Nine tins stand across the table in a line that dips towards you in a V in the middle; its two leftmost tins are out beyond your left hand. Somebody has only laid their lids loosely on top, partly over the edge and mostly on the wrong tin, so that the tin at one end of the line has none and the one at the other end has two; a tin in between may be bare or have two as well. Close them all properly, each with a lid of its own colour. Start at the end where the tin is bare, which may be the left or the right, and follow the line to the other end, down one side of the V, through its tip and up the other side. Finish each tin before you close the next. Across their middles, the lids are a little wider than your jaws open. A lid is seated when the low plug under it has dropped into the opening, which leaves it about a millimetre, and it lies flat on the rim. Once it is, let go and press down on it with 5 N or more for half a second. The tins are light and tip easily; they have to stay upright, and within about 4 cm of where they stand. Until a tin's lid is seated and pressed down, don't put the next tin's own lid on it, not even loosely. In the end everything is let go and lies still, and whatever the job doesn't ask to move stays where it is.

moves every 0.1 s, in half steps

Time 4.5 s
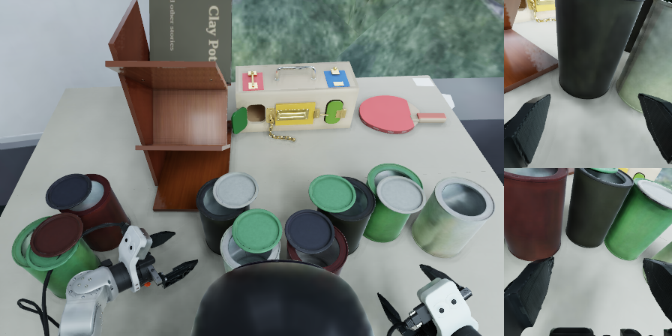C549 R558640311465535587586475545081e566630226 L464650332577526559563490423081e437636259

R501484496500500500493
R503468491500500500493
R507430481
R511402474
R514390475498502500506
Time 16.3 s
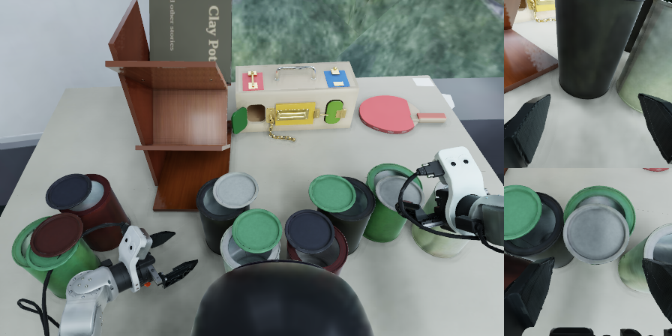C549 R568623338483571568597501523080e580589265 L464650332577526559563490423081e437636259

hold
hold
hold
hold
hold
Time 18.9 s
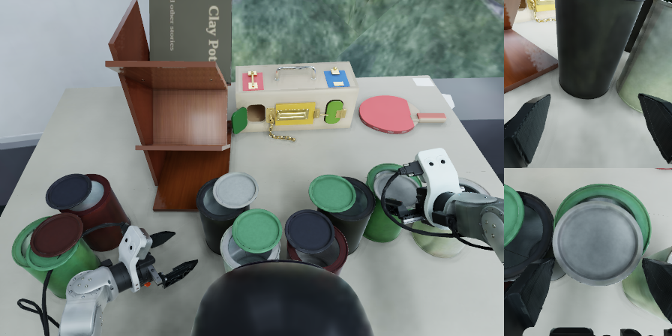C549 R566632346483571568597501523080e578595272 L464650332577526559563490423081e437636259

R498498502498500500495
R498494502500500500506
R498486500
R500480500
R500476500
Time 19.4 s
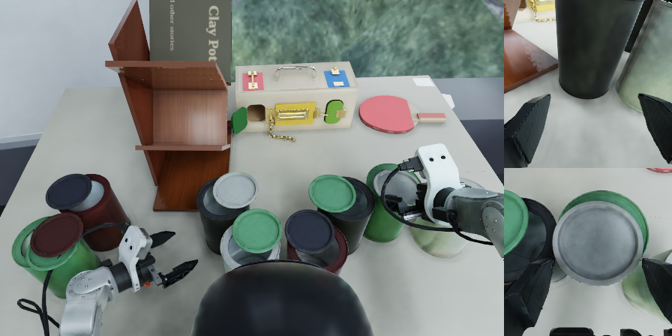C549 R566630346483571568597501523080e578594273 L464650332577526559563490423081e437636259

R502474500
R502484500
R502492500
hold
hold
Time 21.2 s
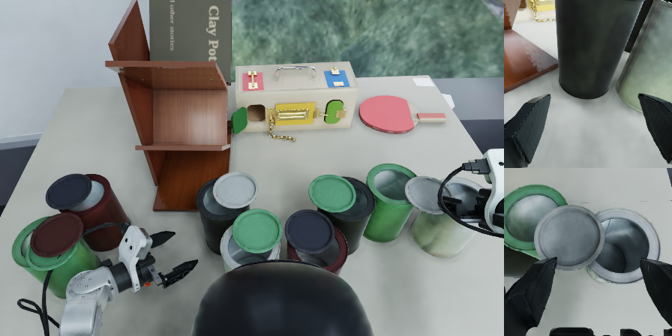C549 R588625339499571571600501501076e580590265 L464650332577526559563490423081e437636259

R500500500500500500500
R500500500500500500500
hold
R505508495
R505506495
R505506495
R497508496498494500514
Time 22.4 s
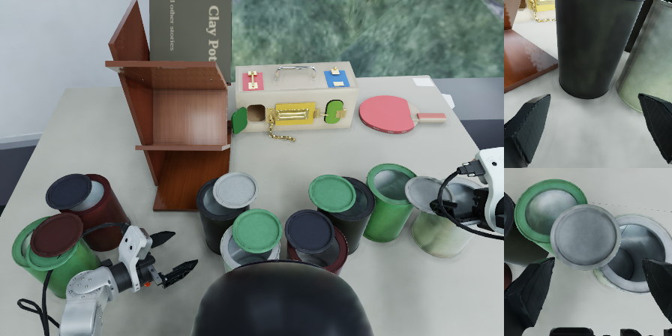C549 R584625340485571569598502520080e580590266 L464650332577526559563490423081e437636259

R490514500498480498500
R488514502498482498500
R494518501498490498500
R498518502
R498516502
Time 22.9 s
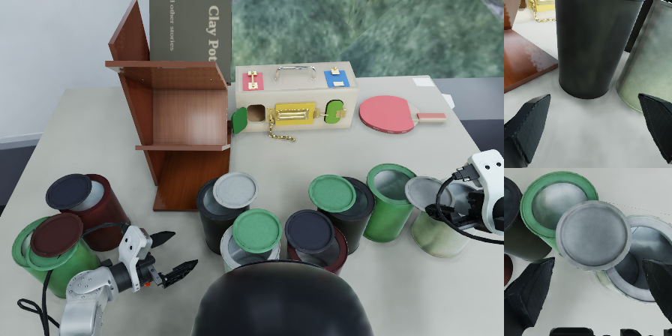C549 R582628340479571567596501529080e580591267 L464650332577526559563490423081e437636259

R498516502
R498514502
R498512500
R498508500
R500506498
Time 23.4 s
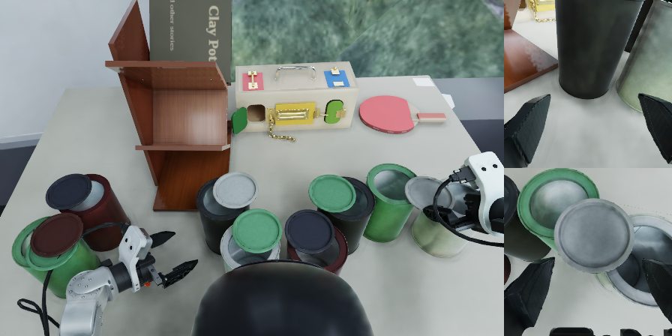C549 R582629341479571567596501529080e580592268 L464650332577526559563490423081e437636259

R500506498
R500506498
R500506498
R500504498
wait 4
R497502505
R495506507
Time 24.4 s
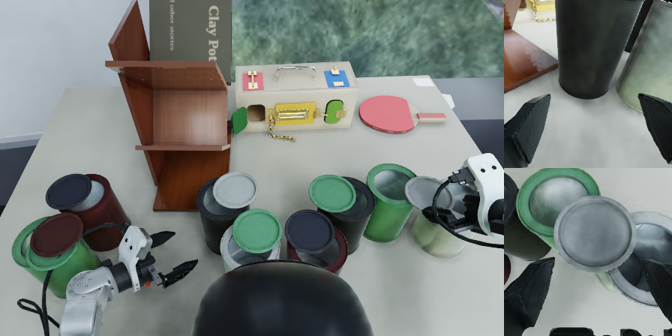C549 R582630341479571567596502529080e580592268 L464650332577526559563490423081e437636259

R494510511
R494510513
R496510513
R498506513
R500502512
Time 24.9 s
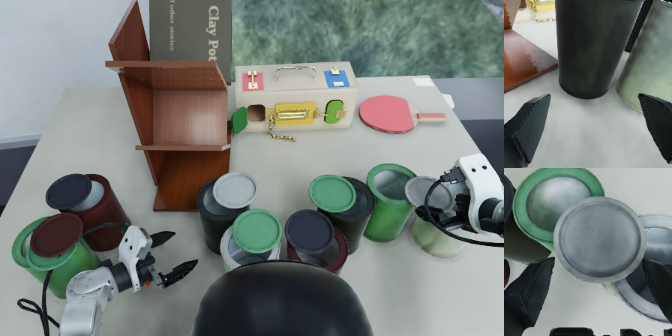C549 R580632343478571566596503529080e579594270 L464650332577526559563490423081e437636259

R498500513
R500498510
R499500508
R501500506
R499500506
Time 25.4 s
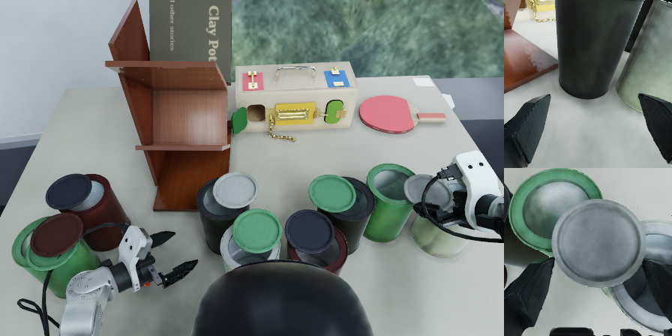C549 R580633345479571567596502528080e579594272 L464650332577526559563490423081e437636259

R499498506500498498495
R499500504500498498495
R501496504500500498495
R498492502500500498506
R498484502
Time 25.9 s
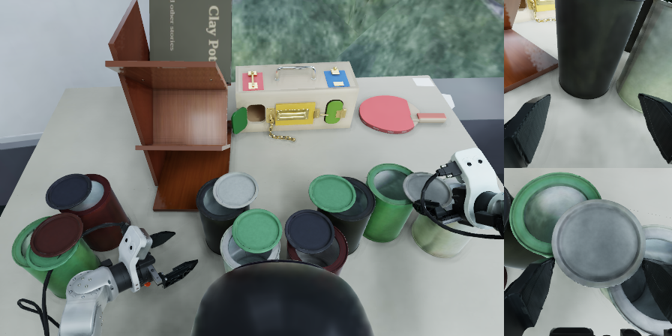C549 R580632346479571567596502529080e578594273 L464650332577526559563490423081e437636259

R500478500
R502476500
R502476500
R504484499
R504494497
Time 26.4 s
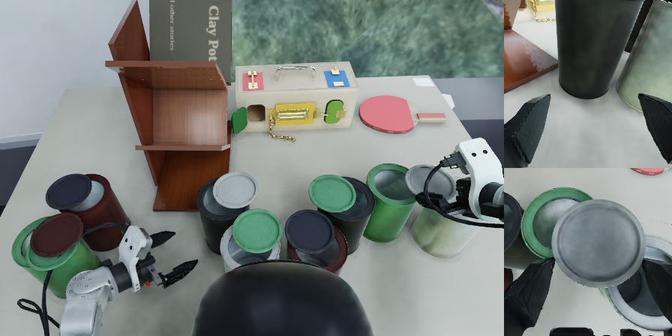C549 R580627346479571567596501529080e578592273 L464650332577526559563490423081e437636259

hold
hold
hold
R509498494500504500500
R516496489500510500500
R533494478500522500500
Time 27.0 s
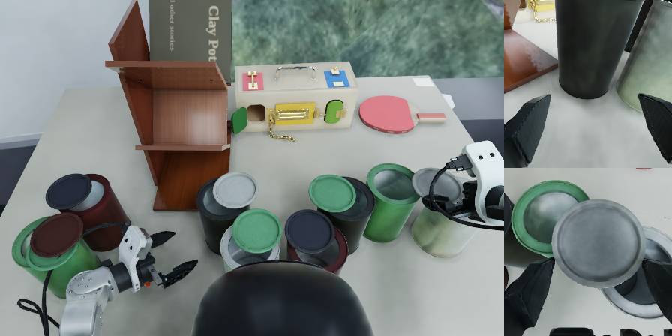C549 R583627344483572567597500524080e578592272 L464650332577526559563490423081e437636259

R538488473500530502500
R525490481500522502500
R520494484503520504500
R521498484502520502500
R525496481502522502500
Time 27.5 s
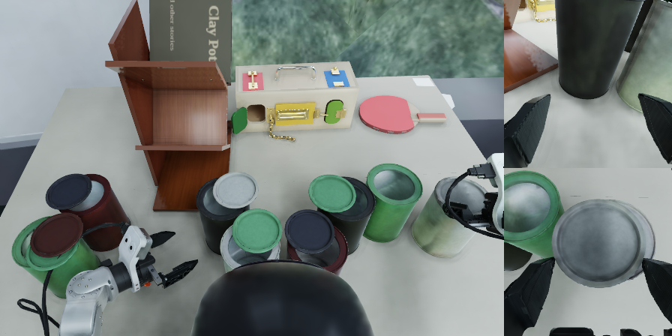C549 R591627338497573569600499505080e580591266 L464650332577526559563490423081e437636259

R515492491505514503500
R511500492503512504500
R511502494502510502500
R509500496504510501500
R506498499504506501500
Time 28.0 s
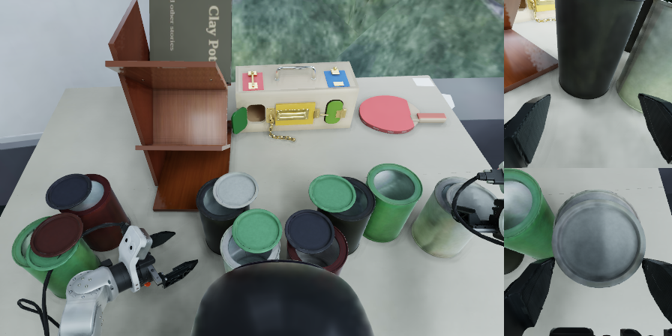C549 R595629336503573569600500496080e581590264 L464650332577526559563490423081e437636259

R503502504
R499506508
R499506506
R497506507
R499504504
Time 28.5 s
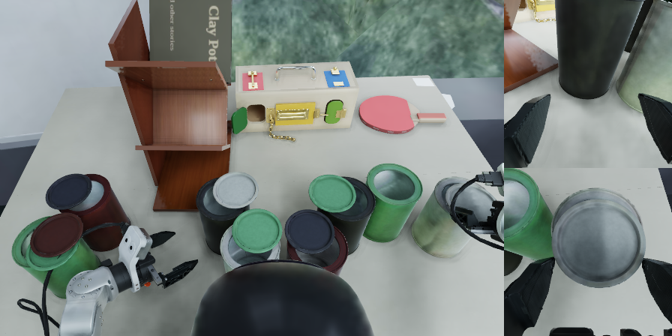C549 R594630336503572569600500496080e581591264 L464650332577526559563490423081e437636259

R499504504
hold
hold
hold
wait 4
R501498508
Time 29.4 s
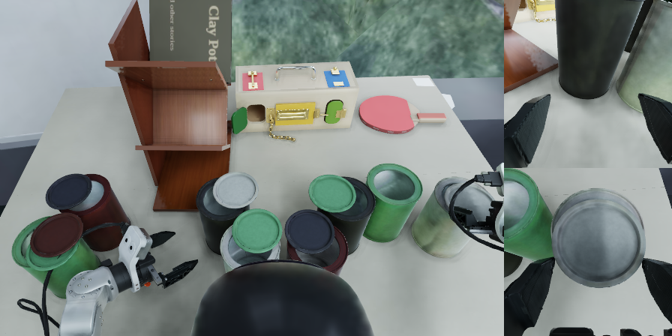C549 R594630337503572570600501496080e581591264 L464650332577526559563490423081e437636259

R501498516
R504500522
R509504517
R508504509
R507502503
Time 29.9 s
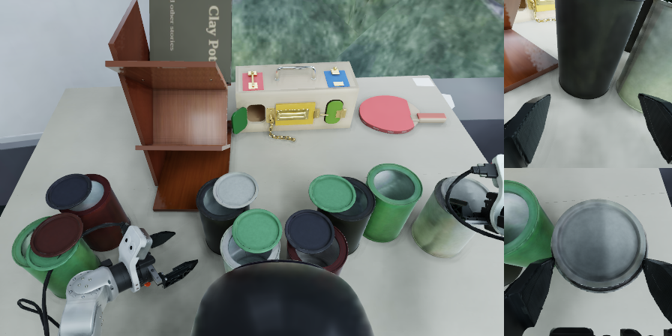C549 R594630341502571570600501496080e580593268 L464650332577526559563490423081e437636259

R505502503
R501502504
hold
R502500500498500498514
hold
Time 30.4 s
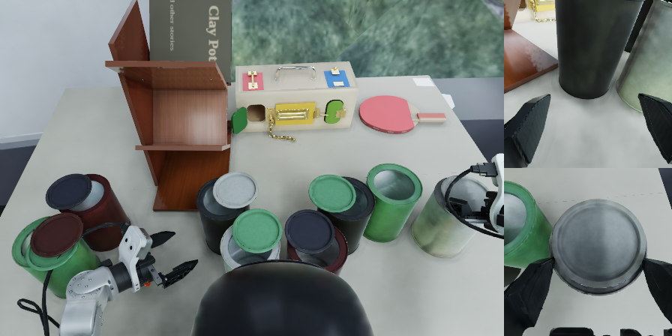C549 R595630342503571570600501495080e580593269 L464650332577526559563490423081e437636259

hold
hold
hold
R499498496
R499496494
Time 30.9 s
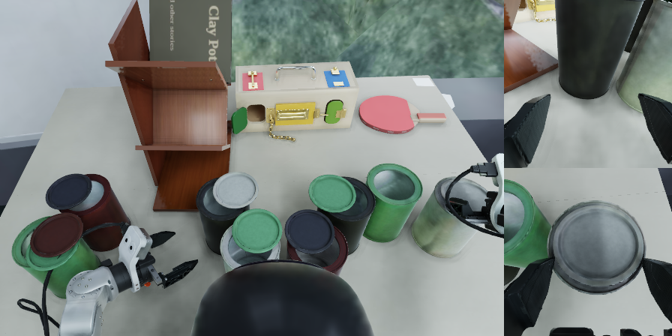C549 R595630341503572569600500495080e579593269 L464650332577526559563490423081e437636259

R499488494
R497482496
R498484500
R500492500
hold
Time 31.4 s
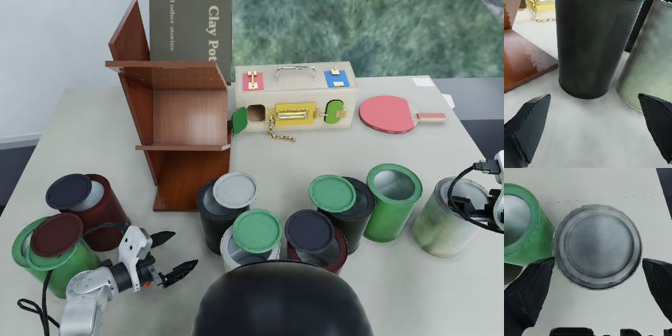C549 R595628341503572569600500496080e580592269 L464650332577526559563490423081e437636259

hold
hold
R500496502500502500460
R501494506500500500460
R505494515500500500460
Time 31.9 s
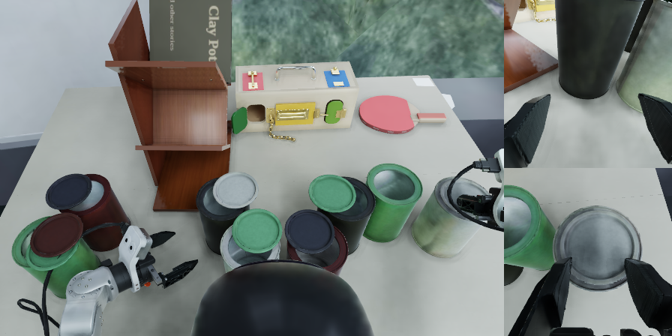C549 R594627342503572570600501496042e579592270 L464650332577526559563490423081e437636259

R508498523500500500460
R512506522498502498472
R516508520498502498489
R512512512
R507516507
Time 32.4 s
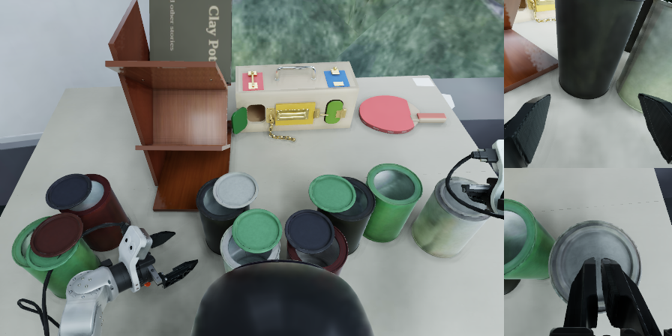C549 R596628346503572570600501495007e576592276 L464650332577526559563490423081e437636259

R501516504
R493516505
R489510508
R488508510
R486506502
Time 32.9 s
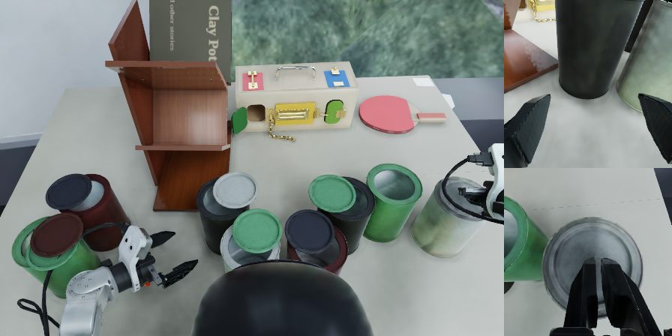C549 R596630347504572570600500494007e576594276 L464650332577526559563490423081e437636259

R484508493
R494510499
R501512508
R506514511
R510520498
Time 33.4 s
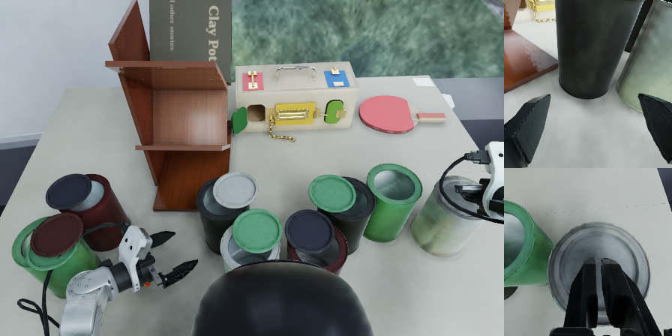C549 R595630349502570571600502496007e576594277 L464650332577526559563490423081e437636259

R506524489
R503528485
R501526486494502499500
R500530480492504499500
R500532476490504502500
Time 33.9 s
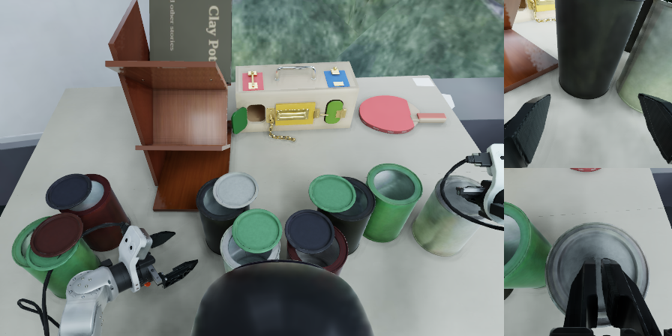C549 R596631349503567574600500496007e577595275 L464650332577526559563490423081e437636259

R498532476490502502500
R496532478488502502500
R497532482486500502500
R497534482486500502500
R497534484486500502500
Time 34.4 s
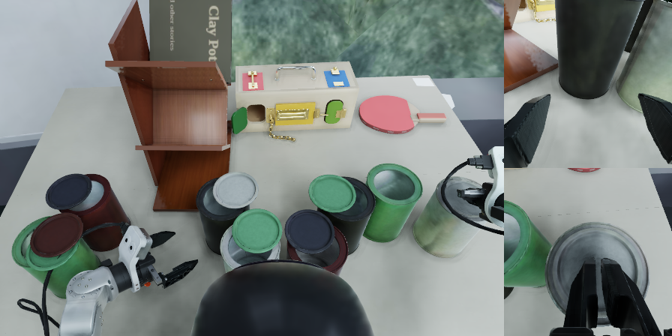C549 R596631348504567574600500495007e578595273 L464650332577526559563490423081e437636259

R495532485486500502500
R497532484486502501500
R497530484488500502500
R496530487488500502500
R497530484488500502500
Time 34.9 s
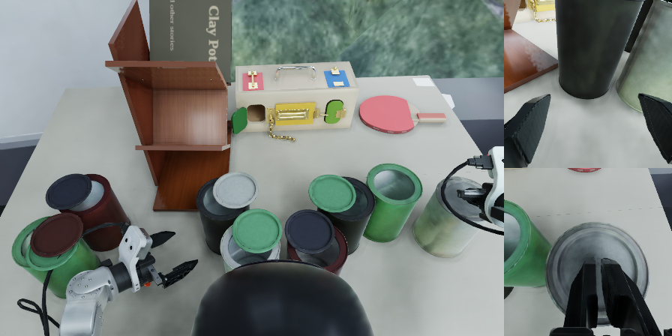C549 R596631348504567574600500495007e578595273 L464650332577526559563490423081e437636259

R499532484488502502500
R497530484488502502500
R497532484486502502500
R497532484486500502500
R497532484486500502500
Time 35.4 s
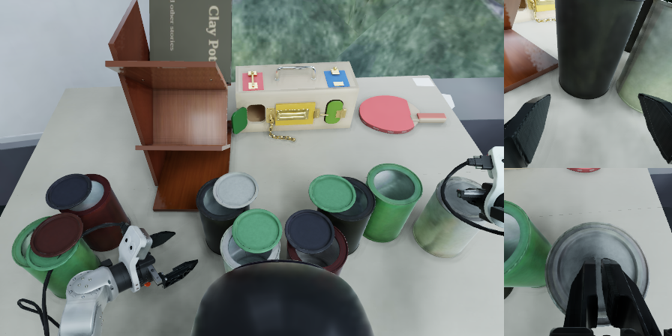C549 R596631348504567575600500495007e578595273 L464650332577526559563490423081e437636259

R496530487488500502500
R496530487488500502500
R496530487488500502500
R498524488488500502500
R496516491488500502500
R497498494488500502500
R497482496488500502500
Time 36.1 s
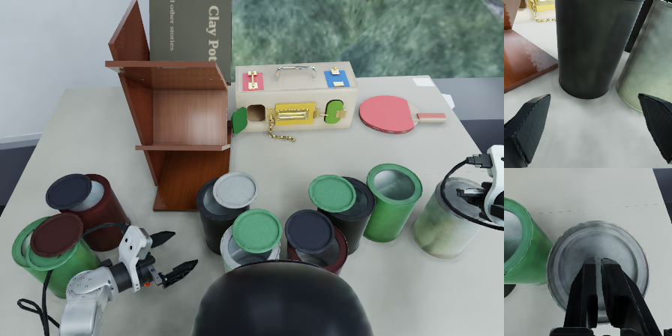C549 R595630347503570571600501495007e577594274 L464650332577526559563490423081e437636259

R496470499492498501540
R496456501498496498540
R480460500502486498540
R463470499502476498540
R443480500502464498530
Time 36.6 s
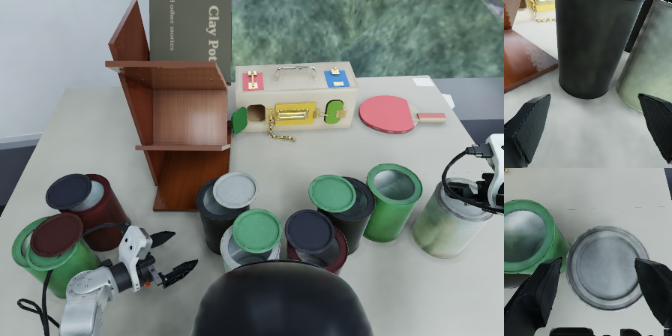C549 R592625346498573569600502502067e576591276 L464650332577526559563490423081e437636259

R432480504504458497514
R428482505504454499500
R426480505506454499500
R426482505506454499500
R423484504506454499500
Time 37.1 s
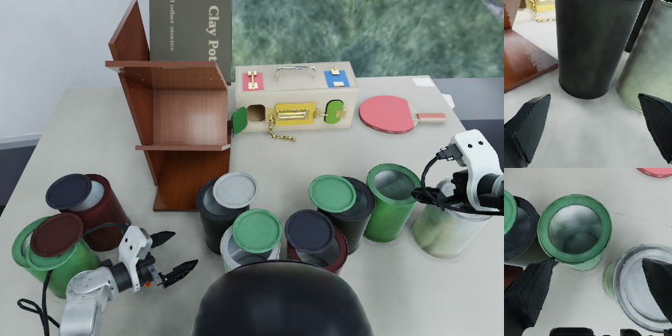C549 R575623346473573563593503536080e576590276 L464650332577526559563490423081e437636259

R425486503506454499500
R423490504506452499500
R423492504506452499500
R423492504506454499500
R423494504506454499500
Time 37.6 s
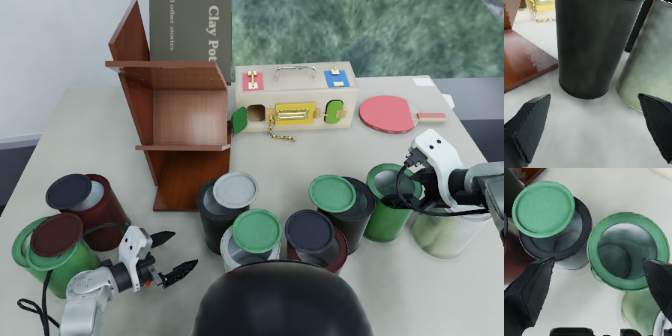C549 R559624346453572551577504564080e574591279 L464650332577526559563490423081e437636259

R425496503506454501500
R452494505506468501500
R460492505506474499500
R462492505506476499500
R456492504506474501500
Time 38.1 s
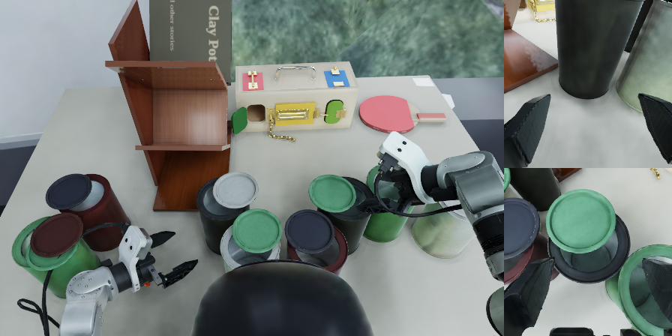C549 R548626346443572539561505579080e571592282 L464650332577526559563490423081e437636259

R472490505506482501500
R476492504508484501500
R479494506506486499500
R477494506506486501500
R483496505504490499500
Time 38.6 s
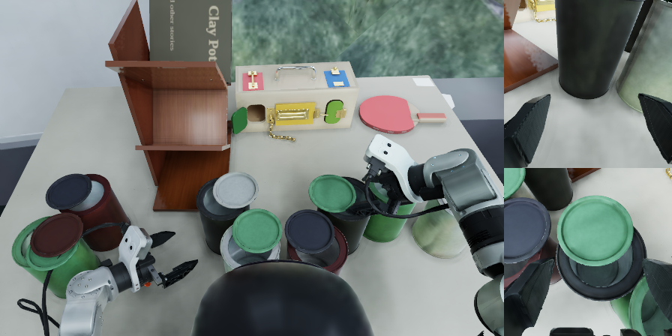C549 R543628346438572533551505586080e569593285 L464650332577526559563490423081e437636259

R487494506506492501500
R489500506506496501500
R491498506506496501500
R493496505506498501500
R493490507506496501500
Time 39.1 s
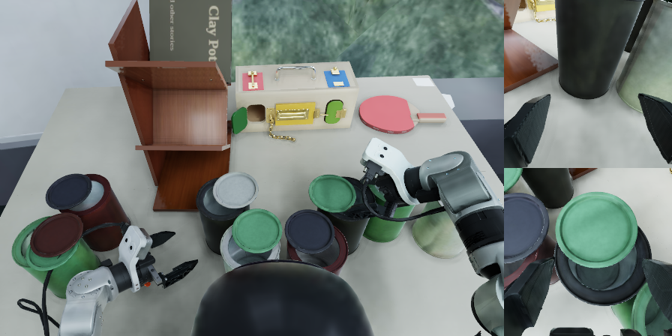C549 R542630346439572532550504587080e569594285 L464650332577526559563490423081e437636259

R493490505506496501500
R493488507506498501500
R495486505506498501500
R497486507
R497486505
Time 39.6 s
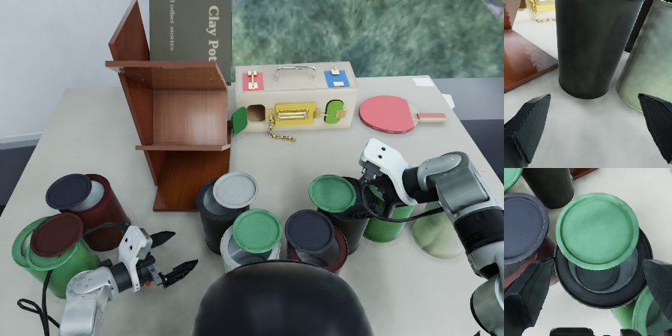C549 R542630346438572532549503587080e569595285 L464650332577526559563490423081e437636259

R497488505
R496490503
R498492502
R498494502
hold
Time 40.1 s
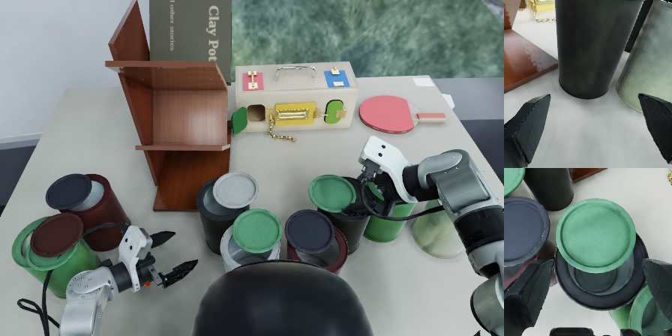C549 R541629346438571533549502587080e569594285 L464650332577526559563490423081e437636259

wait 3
R496506501
R494512501
R491516504
R486518502
R485514505
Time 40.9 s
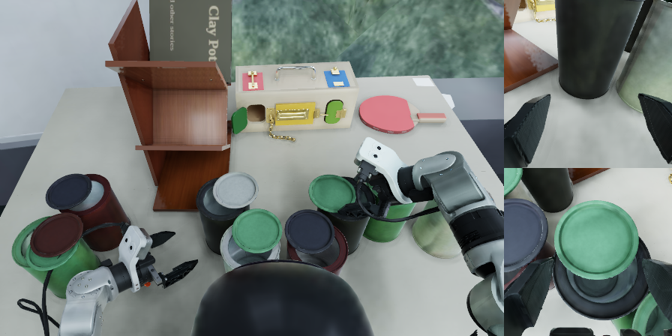C549 R540630347438571533549502587080e568595286 L464650332577526559563490423081e437636259

R489510504
R491508504
R494508503
R494508503
R494510503
